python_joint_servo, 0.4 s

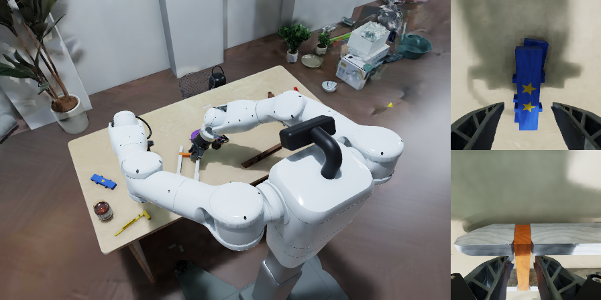R joints -9 -97 -41 -40 -83 -24 -20, 540 138 19, 22 44 -87, -89 45 1, 21. L joints 11 -53 10 -41 93 -55 10, 596 345 58, 25 -3 -97, 16 99 1, 49. Camera -277 364 1099, 56 -27 -78, -43 -90 0
right.servo_j([-0.155, -1.693, -0.716, -0.700, -1.451, -0.426, -0.345])
right.gripper.move(0.021)
left.servo_j([0.199, -0.921, 0.182, -0.714, 1.615, -0.968, 0.168])
left.gripper.move(0.049)

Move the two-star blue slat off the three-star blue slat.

right.gripper.move(0.020)
left.servo_j([0.176, -0.949, 0.310, -0.675, 1.549, -0.911, 0.209])
left.gripper.move(0.048)
